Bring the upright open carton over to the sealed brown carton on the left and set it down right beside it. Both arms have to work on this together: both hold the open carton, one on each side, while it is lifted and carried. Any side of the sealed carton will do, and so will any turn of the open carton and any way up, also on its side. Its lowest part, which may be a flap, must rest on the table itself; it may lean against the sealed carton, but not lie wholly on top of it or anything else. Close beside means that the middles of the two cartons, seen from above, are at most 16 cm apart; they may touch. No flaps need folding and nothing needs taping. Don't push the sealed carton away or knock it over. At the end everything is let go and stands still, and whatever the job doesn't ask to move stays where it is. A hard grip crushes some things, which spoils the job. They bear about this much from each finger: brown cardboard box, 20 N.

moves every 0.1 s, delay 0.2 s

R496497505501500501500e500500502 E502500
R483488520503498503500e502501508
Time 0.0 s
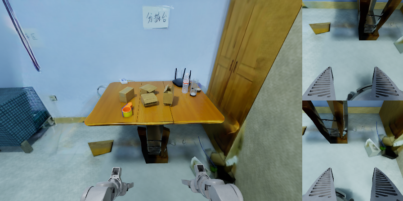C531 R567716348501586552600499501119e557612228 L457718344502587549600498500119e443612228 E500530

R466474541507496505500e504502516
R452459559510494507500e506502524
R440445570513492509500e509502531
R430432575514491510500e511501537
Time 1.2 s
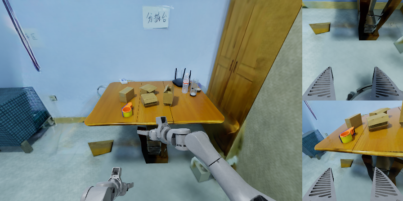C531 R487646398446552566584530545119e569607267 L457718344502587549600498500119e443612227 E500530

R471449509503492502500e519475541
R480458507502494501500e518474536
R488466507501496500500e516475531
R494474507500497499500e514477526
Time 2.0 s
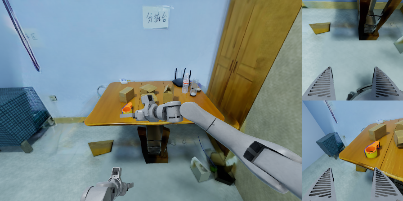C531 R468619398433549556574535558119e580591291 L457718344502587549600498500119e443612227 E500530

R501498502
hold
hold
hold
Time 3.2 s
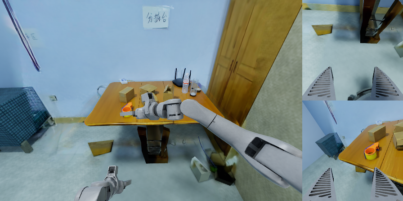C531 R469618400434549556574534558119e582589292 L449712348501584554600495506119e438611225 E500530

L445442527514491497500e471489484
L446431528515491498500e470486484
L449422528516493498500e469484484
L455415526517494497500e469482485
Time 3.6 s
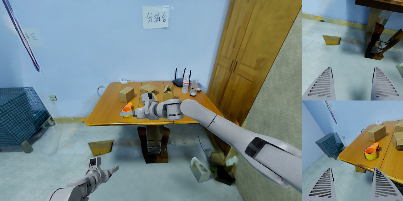C531 R469618400434549556574534558119e582589292 L431693358498574567598488517119e429607220 E500530

L463411523516496497500e470480486
L473411520515498498500e471479488
L483413516514499498500e474479489
L492420512513500498500e477480490
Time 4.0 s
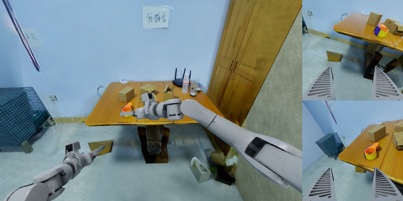C531 R469618400434549556574534558119e582589292 L412653369495555584595477521119e416599213 E500530

L499430509511501498500e480482492
L504443506509502498500e484484494
L505458503506502499500e489488496
L503476501503501499500e493493498
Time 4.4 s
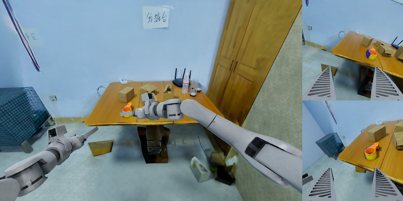C531 R469618400434549556574534558119e582589292 L411624373498540591594470515119e408592210 E500530

L501491500e497497499
L500498500
hold
L499498501
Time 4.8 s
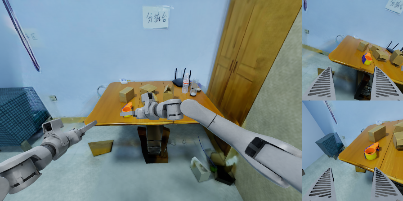C531 R469618400434549556574534558119e582589292 L412618373499538592594469514119e406590210 E500530

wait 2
B504503494
B509505489
B513507485
B517509482
B518510482
B519511482
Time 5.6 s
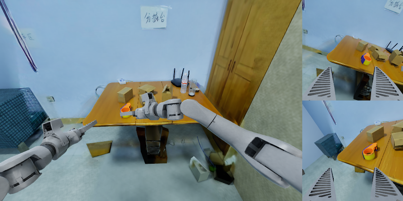C531 R469618400434549556574534558119e582589292 L412618374499538593594469514119e406590210 E500530

B519511481
B519511481
B519511481
B519511481
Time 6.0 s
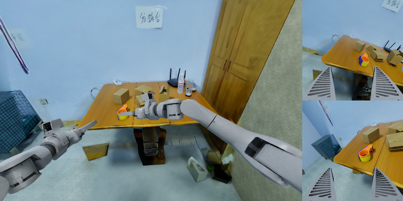C531 R469618399434549556574534558119e582589292 L412618374499538593594469514119e406590210 E500530

B519511482
B519511482
B519511482
B519511482
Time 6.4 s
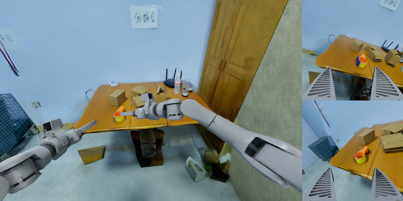C531 R469618399434549556574534558119e582589292 L412618374499538593594469514119e406590210 E500530

B519511481
B519511481
B519511481
B519511482
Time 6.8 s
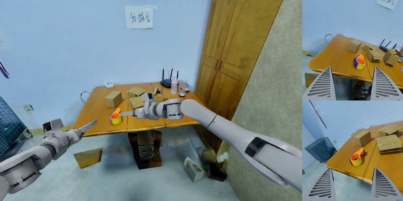C531 R469618399434549556574534558119e582589292 L412618374499538593594469514119e406590210 E500530

B519511482
B519511482
B519511481
B519511481
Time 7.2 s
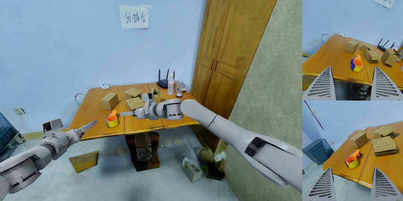C531 R469618399434549556574534558119e582589292 L412618374499538593594469514119e406590210 E500530

B519511481
B519511481
B519511482
B519511482
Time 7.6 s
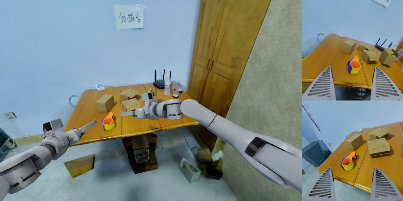C531 R469618400434549556574534558119e582589292 L412618374499538593594469514119e406590210 E500530

B519511482
B519511482
B519511481
B519511481
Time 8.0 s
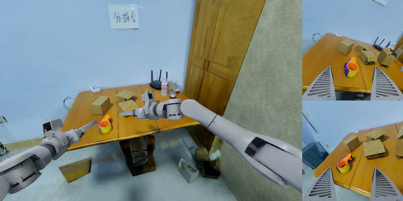C531 R469618400434549556574534558119e582589292 L412618374499538593594469514119e406590210 E500530

B519511481
B519511481
B519511482
B519511482
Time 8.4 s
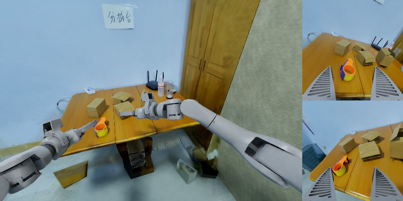C531 R469618400434549556574534558119e582589292 L412618374499538593594469514119e406590210 E500530

B518511482
B518511481
B518511481
B518511481
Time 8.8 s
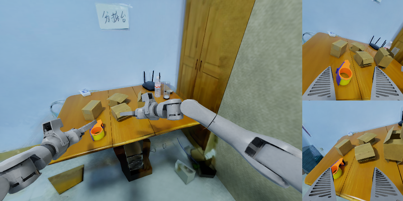C531 R469618400434549556574534558119e582589292 L412618374499538593594469514119e406590210 E500530

B519511481
B519511482
B519512482
B519512482
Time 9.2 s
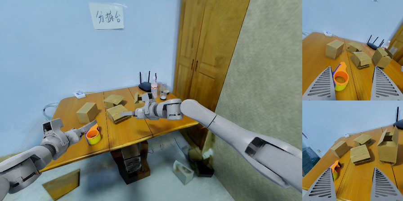C531 R469618400434549556574534558119e582589292 L412618374499538593594469514119e406590210 E500530

B519512481
B519511481
B518511481
B518511482
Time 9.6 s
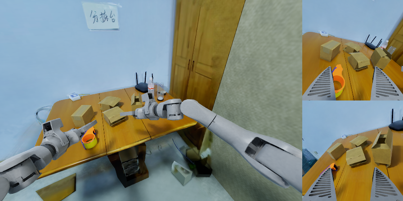C531 R469618400434549556574534558119e582589292 L412618374499538593594469514119e406590210 E500530

B518511482
B518511482
B519512481
B519512481
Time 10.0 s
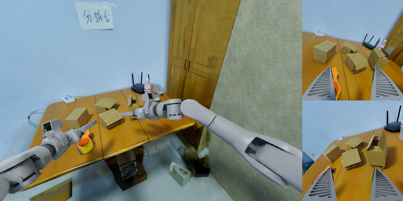C531 R469618400434549556574534558119e582589292 L412618374499538593594469514119e406590210 E500530

B519512481
B518512481
B518511482
B518511482
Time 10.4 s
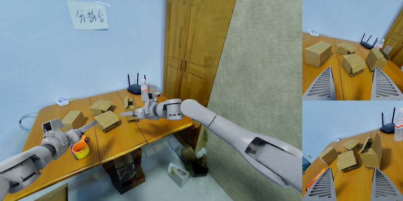C531 R469618400434549556574534558119e582589292 L412618374499538593594469514119e406590210 E500530

B518511482
B518511481
B519511481
B519511481
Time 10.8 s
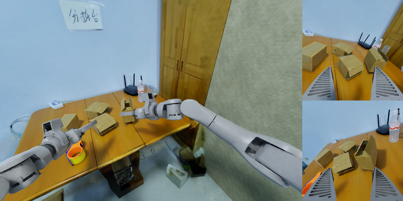C531 R469618400434549556574534558119e582589292 L412618374499538593594469514119e406590210 E500530

B519511481
B519511482
B518511482
B518511482
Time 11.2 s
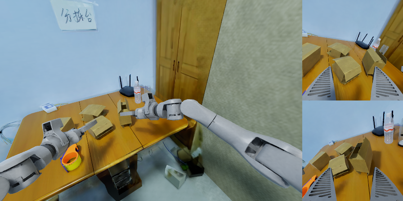C531 R469618400434549556574534558119e582589292 L412618374499538593594469514119e406590210 E500530

B519511481
B519510481
B519510481
B519510482
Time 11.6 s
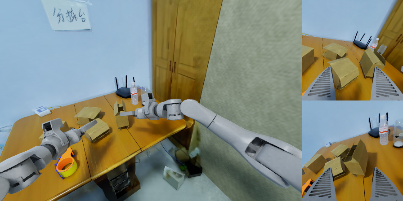C531 R469618400434549556574534558119e582589292 L412618374499538593594469514119e406590210 E500530

B519510482
B520510482
B520509481
B520509481
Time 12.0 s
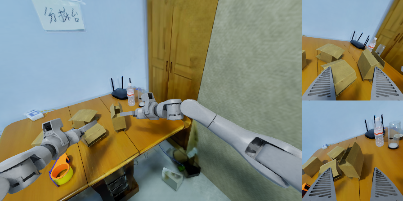C531 R469618400434549556574534558119e582589292 L412618374499538593594469514119e406590210 E500530

B520509481
B520509481
B520509481
B520509482
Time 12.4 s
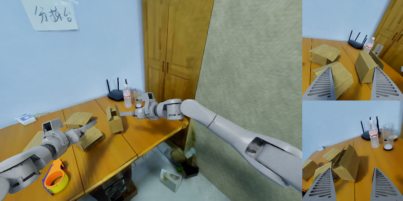C531 R469618400434549556574534558119e582589292 L412618374499538593594469514119e406590210 E500530

B515507487
B511505493
B507503497
hold
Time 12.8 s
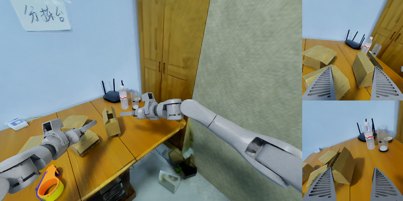C531 R469618400434549556574534558119e582589292 L412618374499538593594469514119e406590209 E500530

hold
hold
hold
hold
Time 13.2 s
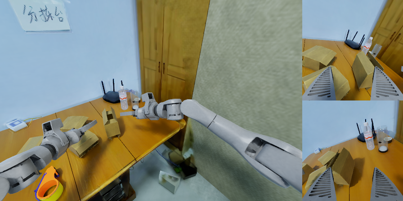C531 R469618400434549556574534558119e581590292 L412618374499538593594469514119e407590210 E500530

R497503503495503504477 L500503505500497494477
R493505507490507508477 L500506510500495487477
R494504506492506507491 L501505509500496489492
R492506504492506508478 L500505510500495489478
R492507507489508509477 L502507511500494485477
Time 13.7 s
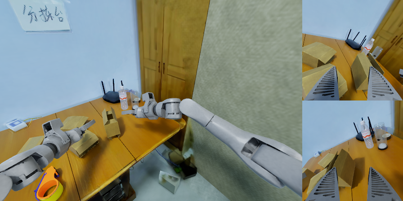C531 R467619401433549556575544550094e578590292 L411619376499538593589458518094e409594212 E500530

R493507505491506507490 L502505509500496489492
R492506505492506507478 L501505510500496489479
R492507507490508509477 L502507512500494485477
R493506504492506507491 L501505509500495489491
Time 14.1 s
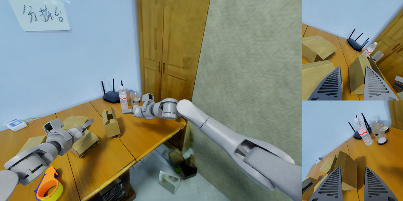C531 R465621404434549556573557536057e572592292 L412622380499538592579443524057e414598216 E500530

R492506504491506508478 L501504509501495489478
R492507506489508510477 L502506512501495485477
R493506504492506507490 L502505510500496488492
R492507504492506507491 L501504510500495489491
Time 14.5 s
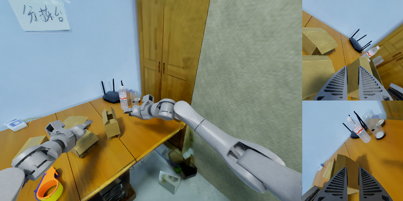C531 R462623407433549556569570520021e566593291 L412624384500538593565429529021e418602221 E500530

R491507506489508509490 L502505511500494486489
R493507504491506507494 L503505509500496488495
R492506503492506507500 L503504510501495488500
R492507506490508509500 L502506512501494486500
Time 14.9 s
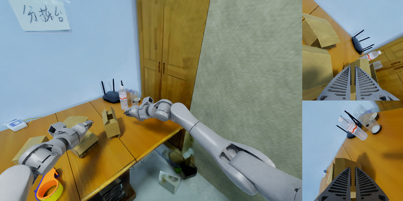C531 R459626409433549556563578506012e560593290 L413626388500538592550420533011e424606225 E500530

R492507503491506507500 L503505509500496489500
R492507503491506507500 L504505509500496488500
R490507505489508510500 L504506511500494485500
R492507503492506507500 L502505509500495489500
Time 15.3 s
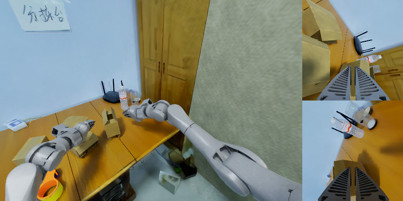C531 R456628411434549556554584491012e554592289 L414629391500538593533413536011e428608229 E500530

R491508501492506507500 L503504509500495489500
R491508503489508509500 L505506511500494485500
R492507501491506507500 L504504509501495488500
R491507501491506507500 L504505508501495489500
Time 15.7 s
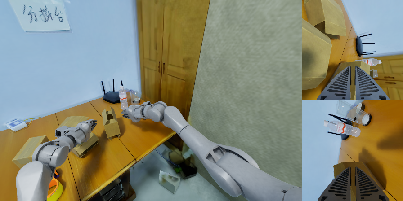C531 R454630413434549557544587477012e549591289 L414631395500538592517409538011e433610233 E500530

R490508502489508509500 L506506509500494486500
R491507500492506507500 L506504508500496488500
R490507499493506507500 L506504508500496489500
R489508499491507508500 L508506508500495488500
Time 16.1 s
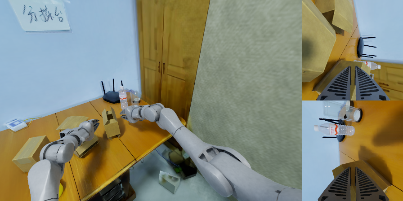C531 R450633414434549557531587461012e543589288 L417633398500538593496407538011e440612237 E500530

R490507498493505506500 L508504507500496491500
R492503497497502503500 L507502505500499496500
R493501497e502501501 L508500504e496499500
R494501497e504501501 L508500503e495499498
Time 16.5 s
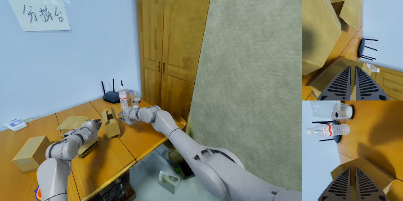C531 R446635413434549557522585452012e539588287 L419635401499538592484409537011e444612240 E500530

R498499501 L504501501
R497498500 L505500501
R495498499 L505500502
R495496499 L504498501
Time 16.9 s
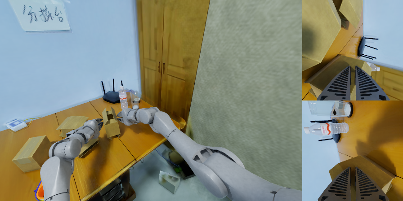C531 R445636412434549557521585451012e540589287 L421635402500538592483409538011e443612240 E500530

R496494498 L504495501
R496489498 L504490501
R497485498e507501503 L505487501e494499500
R497488498e507501503 L505488501e493499499
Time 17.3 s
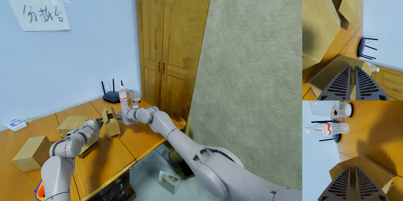C531 R445634413434549557521585451012e540588287 L421634402499538592483409537011e443612240 E500530

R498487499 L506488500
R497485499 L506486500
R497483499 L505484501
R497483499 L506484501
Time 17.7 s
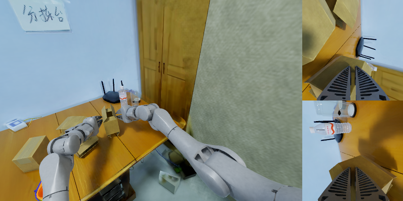C531 R444630412434549557521585451012e541589288 L420629402499538592484409538011e442612241 E500530

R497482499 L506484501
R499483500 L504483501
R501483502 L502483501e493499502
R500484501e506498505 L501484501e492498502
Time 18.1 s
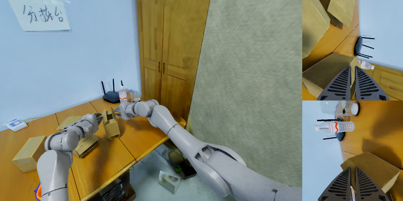C531 R443623412434549557522585452012e542589288 L422623402500538592484409538011e441612242 E500530

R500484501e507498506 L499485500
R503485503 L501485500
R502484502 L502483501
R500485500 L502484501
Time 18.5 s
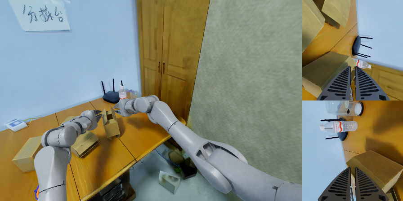C531 R444617412434549557521585452012e543588289 L421618402500538592484409538011e439611243 E500530

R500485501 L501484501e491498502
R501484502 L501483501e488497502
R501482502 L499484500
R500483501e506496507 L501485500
